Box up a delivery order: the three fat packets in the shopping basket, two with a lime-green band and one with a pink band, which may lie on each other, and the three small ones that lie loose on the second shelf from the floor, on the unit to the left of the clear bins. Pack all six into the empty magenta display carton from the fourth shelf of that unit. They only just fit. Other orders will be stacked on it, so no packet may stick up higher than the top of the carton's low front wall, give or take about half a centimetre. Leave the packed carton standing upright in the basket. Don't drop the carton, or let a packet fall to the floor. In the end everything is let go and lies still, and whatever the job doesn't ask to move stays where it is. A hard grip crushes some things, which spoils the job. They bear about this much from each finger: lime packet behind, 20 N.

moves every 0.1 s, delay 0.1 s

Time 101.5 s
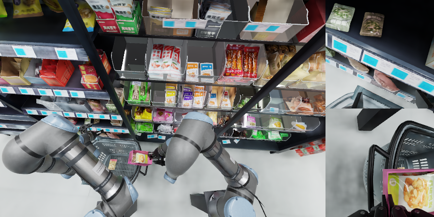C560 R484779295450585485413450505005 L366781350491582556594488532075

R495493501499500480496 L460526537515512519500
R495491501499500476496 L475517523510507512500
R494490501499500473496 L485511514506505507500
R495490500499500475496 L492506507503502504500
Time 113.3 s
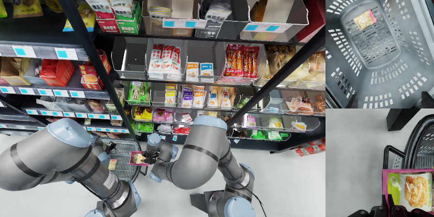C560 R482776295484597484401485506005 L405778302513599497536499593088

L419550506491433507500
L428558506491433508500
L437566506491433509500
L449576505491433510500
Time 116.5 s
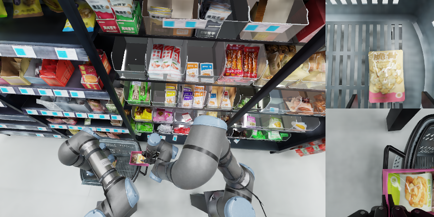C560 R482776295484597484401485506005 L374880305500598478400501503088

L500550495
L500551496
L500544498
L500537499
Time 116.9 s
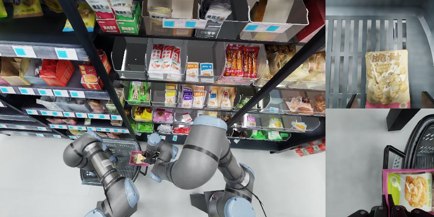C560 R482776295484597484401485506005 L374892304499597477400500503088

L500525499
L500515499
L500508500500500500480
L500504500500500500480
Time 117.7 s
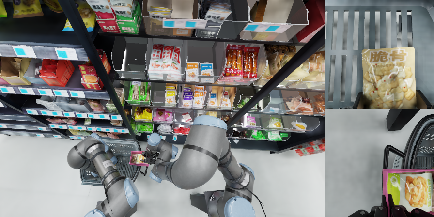C560 R482776295484597484401485506005 L374898304499597476400500503074

L500498500500500499495
L500498500500500499495
hold
hold
L499498501
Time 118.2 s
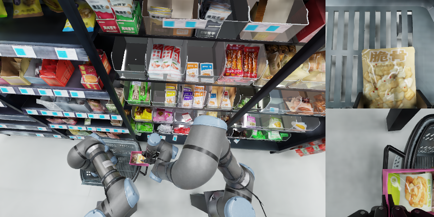C560 R482776295484597484401485506005 L374898304500597476400501503074

hold
hold
hold
L500492500
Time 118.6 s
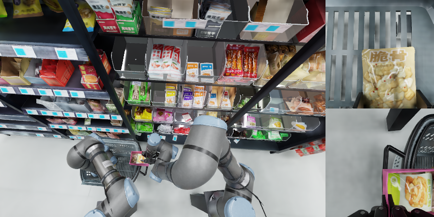C560 R482776295484597484401485506005 L374897304500597476400501503074

L500483500
L500475500
L500469500
L500475500
L500483500
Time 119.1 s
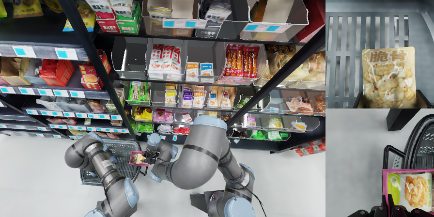C560 R482776295484597484401485506005 L374891304500597476400501503074

L500490500
L500496500
hold
hold
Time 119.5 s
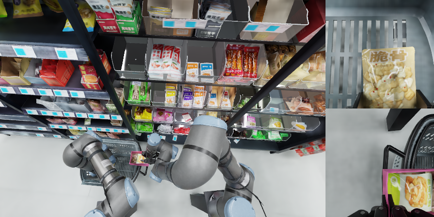C560 R482776295484597484401485506005 L374889304500597476400501503074

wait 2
L500494500
L500487500
L500467500
L500449500
L500427500
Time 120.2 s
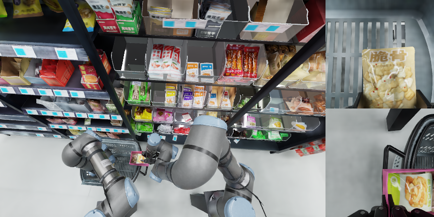C560 R482776295484597484401485506005 L374884304500597476400501503074

L500410500
L501398500502503498490
L502392500504506496490
L504389500508514491490
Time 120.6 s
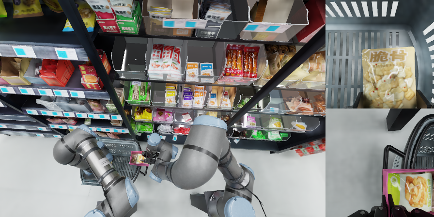C560 R482776295484597484401485506005 L373862304500597477400501504074

L505387499512520487490
L507386500515526483490
L508386500518530480490
L509386500519532478490
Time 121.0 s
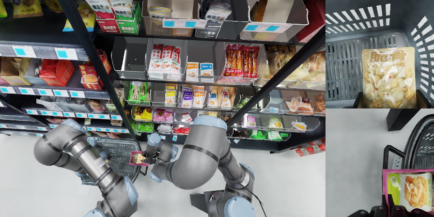C560 R482776295484597484401485506005 L374835304508599486403511522074

L509386499520533478490
L509386499521534477490
L509385499521534477490
L509385499522534477490
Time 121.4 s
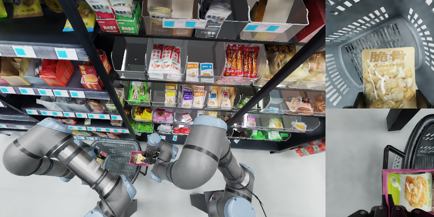C560 R482776295484597484401485506005 L376807305525597498417523550074

L510385500522534477490
L516386499522534476490
L522386498522535476490
L538394496522534476490
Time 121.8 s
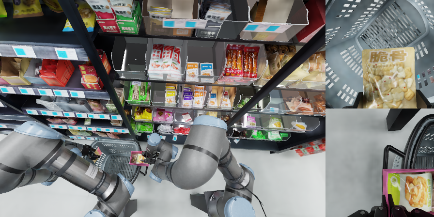C560 R482776295484597484401485506005 L379780304544590505440526576074

L553402494522534476490
L573422492520531478490
L588439490518528480490
L600461488515524484490
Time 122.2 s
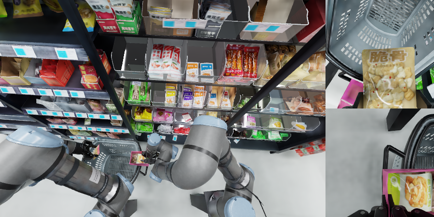C560 R482776295484597484401485506005 L393758303562578505468520593074

L607477487512520486490
L611489487511518488490
L613496486509516489490
L614499486509515490490
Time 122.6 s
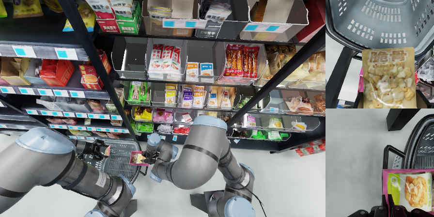C560 R482776295484597484401485506005 L419753301571571501486512598074

L614501485509514490490
L606502486508513491490
L599502487508512491490
L579502489506510493490
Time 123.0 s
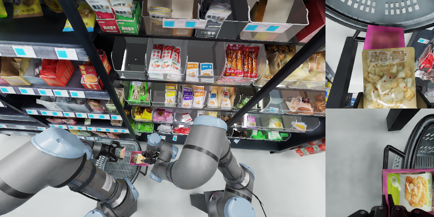C560 R482776295484597484401485506005 L445753298576565497499506600074

L562501491505508494490
L540501494503505496490
L524501496501503498490
L513500498
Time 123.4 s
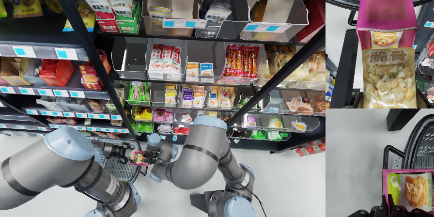C560 R482776295484597484401485506005 L459753296579562495505502600074

L507500499
L504500499
hold
hold
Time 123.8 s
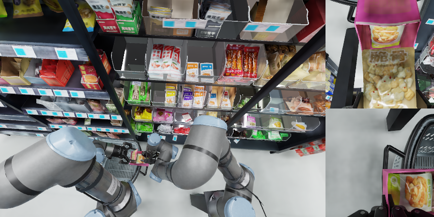C560 R482776295484597484401485506005 L461753296579562494506502600074

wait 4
L505502500500501499490
L511504500500502498490
L513510499
L514515500
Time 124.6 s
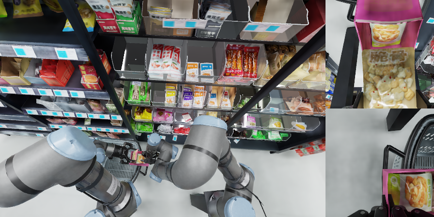C560 R482776295484597484401485506005 L462754295579561494506502600074

L509525500
L504533500
L500535500
L498534500
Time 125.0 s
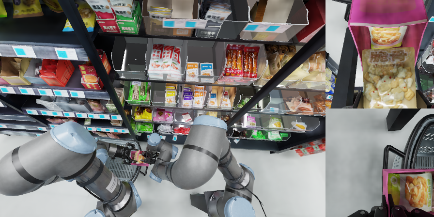C560 R482776295484597484401485506005 L464760295580560493507502600074

L498525500
L497517501
L498510500500501500514
L498505501500501500514
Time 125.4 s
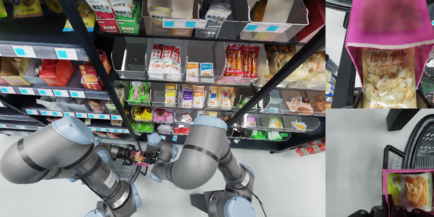C560 R482776295484597484401485506005 L464766295580560493507502600074

L499502501500501500514
L499501501500501500514
L499501500500500500512
hold
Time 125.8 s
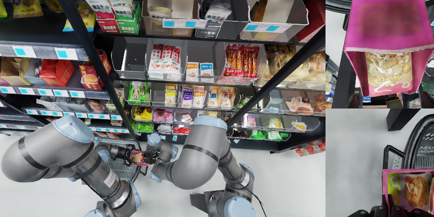C560 R482776295484597484401485506005 L464766295580560492508502600088

hold
hold
hold
hold
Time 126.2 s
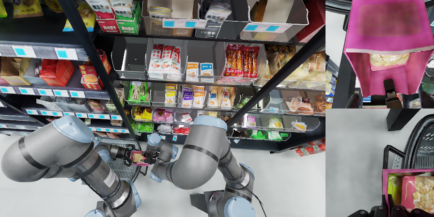C560 R482776295484597484401485506005 L464766295580560493508502600088

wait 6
L496494501
L492488502
L478476504501502501488
L465467507503503503488
L447470512508507509488
L434476517513510514490
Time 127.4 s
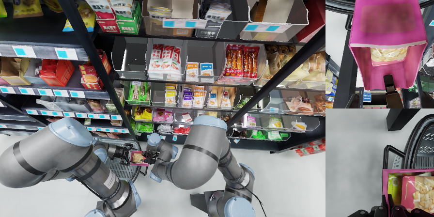C560 R482776295484597484401485506005 L458761296579561492509501600081

L418485524519515521495
L405492529523519526500
R501502500500499504496 L396496533527522530500
R501503500500499507496 L390499536529523532500
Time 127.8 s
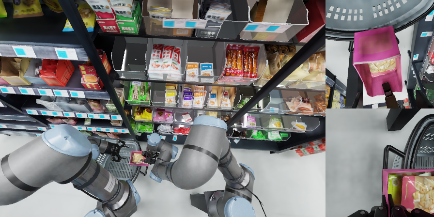C560 R482776295484597484401485506005 L439757302566575494523488597075

R503505500501499515496 L387502539530524533500
R505508500501500521496 L386505542530524534500
R506509500501500526496 L387509546530524534500
R507509499501500529496 L389513549530524534500
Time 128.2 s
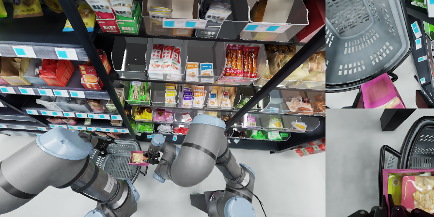C560 R482777295471594484404472505005 L412758311542590505546474585075

R507508499501500526496 L392519552529524533500
R506506499501500523496 L394523555529524533500
R505504499501500515496 L398528558529523532500
R503503499501500510496 L401532560528523532500
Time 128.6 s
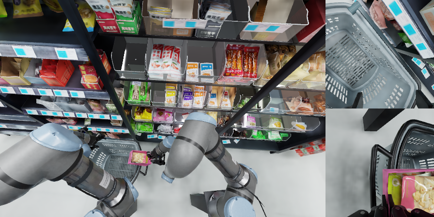C560 R483779295452586485413452505005 L386763324519596522569471566075

R503502499500500505496 L405536563528523531500
R502502499 L408539564527522531500
R501500499500500497496 L410542565527522531500
R500499500500500492496 L411543566527522531500
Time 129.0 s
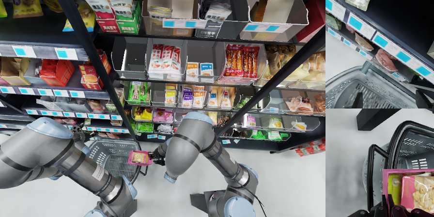C560 R484779295448584485415448505005 L363772339500591542587479545075

R498497500499500485496 L417542562525520529500
R496494500499500480496 L423539558524519527500
R495492500499500476496 L439532546519515521500
R495490500499500473496 L453525535515512516500
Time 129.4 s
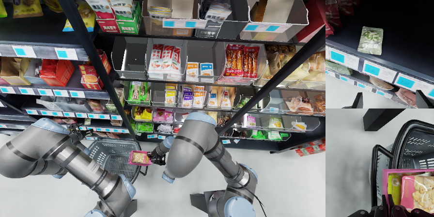C560 R483779295459590484409460505005 L343782354489578561596493527075

R495490500499500475496 L470517523509508511500
R496491500499500477496 L482510513505505506500
R497493500499500484496 L490506507503503504500
R498495500500500490496 L495503503
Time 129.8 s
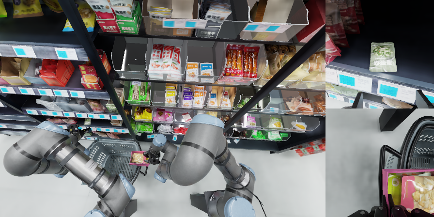C560 R482777295478596484402479506005 L336785359486573567598499520075

R499496500500500494496 L498502502
R499497500
R499498500
R499498500
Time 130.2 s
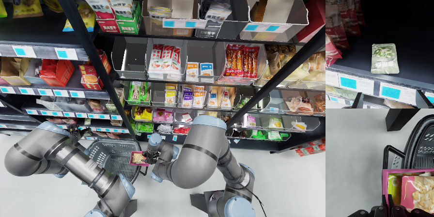C560 R482776295483597483401484506005 L335786360486572568598500520075

hold
hold
hold
hold
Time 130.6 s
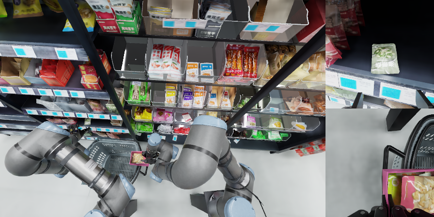C560 R482776295484597484401484506005 L335786360486572568598500520075

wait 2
L499501504
L498503509
L495507522
L492511534
L490514542
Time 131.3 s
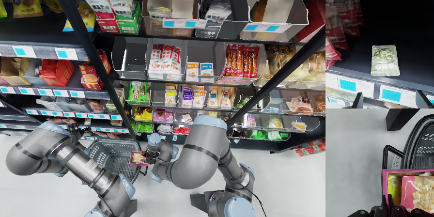C560 R482776295483597484401484506005 L334787363486572568598500520075

L489516548
L491518545
L492519541
L494518531
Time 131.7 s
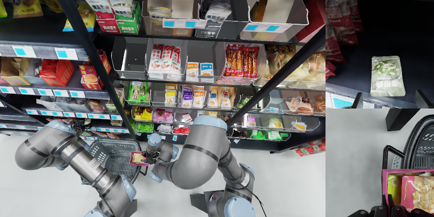C560 R482776295483597484401484506005 L332790374486572568598500520075

L496517522
L497513513
L499509508
L499505504500500499460
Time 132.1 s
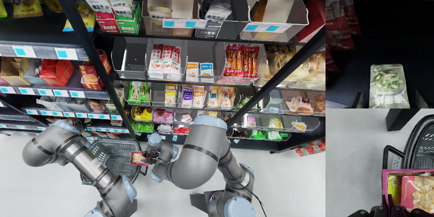C560 R482776295483597484401484506005 L331794379486572568598500520075

L500503502500500499460
L500502501500500499460
hold
L500501500500500500464
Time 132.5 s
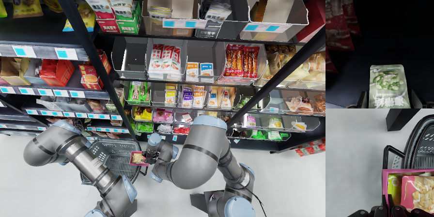C560 R482776295483597484401484506005 L330794379486572568598500520053

L501502499499500500477
L501502499499500500479
L501502499499500500479
L501502499499500500479
L501502499
L501502499
L501502499
L501502499
L501502499
L501502498
L501502498
L501502498
L501502498
L501502498
L501502498
L501502498
L501502498
L501502498
L501502498
L501502498
L501502498
L502497495
L503492492
L505489481
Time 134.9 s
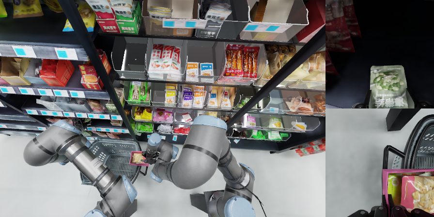C560 R482776295483597484401484506005 L331794379487572568598500520051

L505486472
L507484454
L510484439
L516484425500501500490
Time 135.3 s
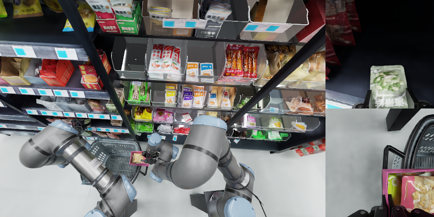C560 R482776295483597484401484506005 L333792371487573568598499520051

L521483416
L536477417496502499490
L550472420493503499490
L567466430489505498490
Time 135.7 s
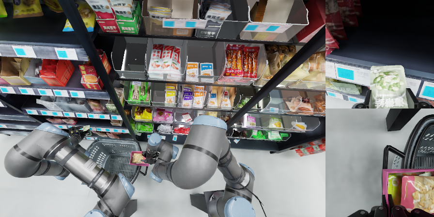C560 R482776295483597484401484506005 L339788351488574566598499519051

L579462438487506497490
L587459444485506496490
L593458448483507495490
L596457450483507495490
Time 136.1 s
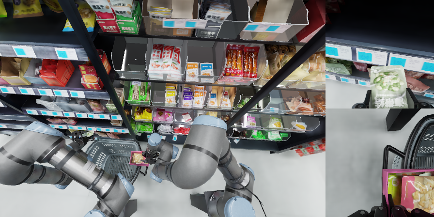C560 R482776295483597484401484506005 L358779337494581558599497514051

L597457450482507495490
L597458450482507495490
L597458450482507496490
L598460450482507496490
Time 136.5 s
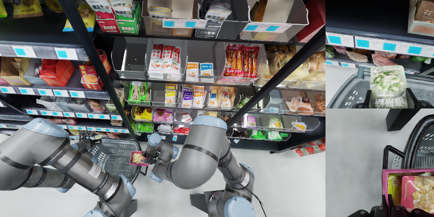C560 R482776295483597484401484506005 L382769326501589546599494509051

L599461451482507496490
L601465451483507495490
L602468452483507495490
L603475453483507495490
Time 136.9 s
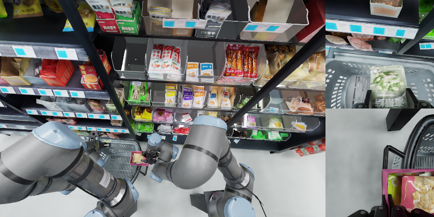C560 R482776295483597484401484506005 L406760315507595532599491504051

L605480454483507495490
L606487456483507496490
L607492458483507496490
L599497462485507496490
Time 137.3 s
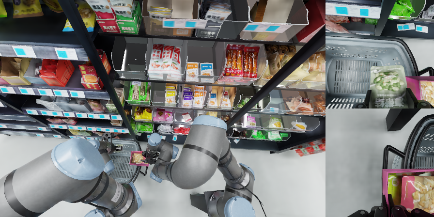C560 R482776295483597484401484506005 L432756305513598517599486500051

L592500465486506497490
L571514472489505497490
L553526479492504498490
L530538488495502499490
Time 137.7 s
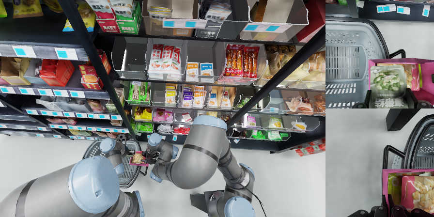C560 R482776295483597484401484506005 L453757297517598505598483497051

L513546494497501500490
L502543497
L497538498
L497526499
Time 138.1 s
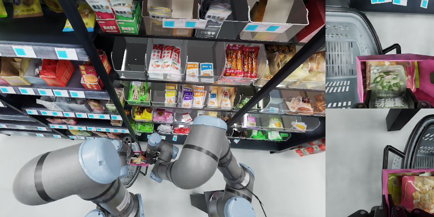C560 R482776295483597484401484506005 L456767296518598503598482497051

L497516500
L498508500500500500514
L498503501501501500509
L498501501501501500509
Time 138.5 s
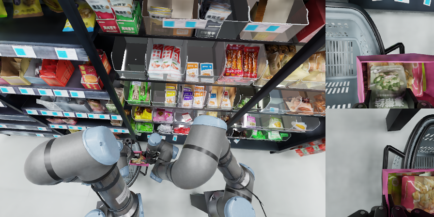C560 R482776295483597484401484506005 L455771295518598502598482497051

L499500501501500500509
L500499500500500500509
hold
hold
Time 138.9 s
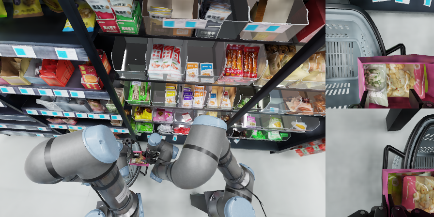C560 R482776295483597484401484506005 L455772296518598503598482496060

hold
hold
hold
hold
